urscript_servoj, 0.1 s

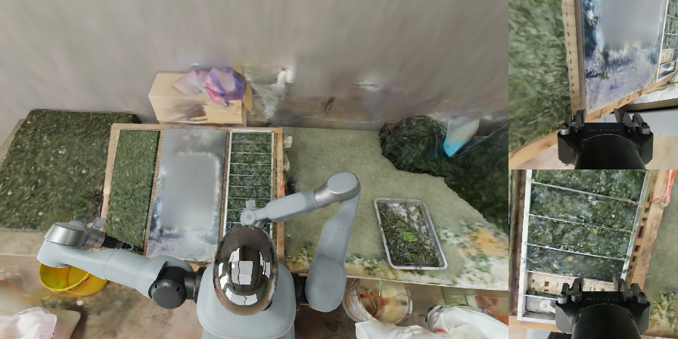R joints 29 73 -84 121 163 5 76, 321 -23 147, 22 -8 -97, 16 -98 12, 54. L joints 106 15 5 -66 -91 10 75, 205 535 96, 1 -66 -75, -21 -74 64, 53. Camera -128 -16 1388, 54 2 -84, 5 -100 1
servoj([0.5048, 1.2765, -1.4683, 2.1096, 2.8407, 0.0930, 1.3260]) # right
rq_move(120) # right
servoj([1.8526, 0.2589, 0.0878, -1.1564, -1.5825, 0.1743, 1.3021]) # left
rq_move(122) # left

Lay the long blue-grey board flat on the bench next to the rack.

servoj([0.4359, 1.2829, -1.4040, 2.0812, 2.8445, 0.0651, 1.3258]) # right
rq_move(116) # right
rq_move(120) # left
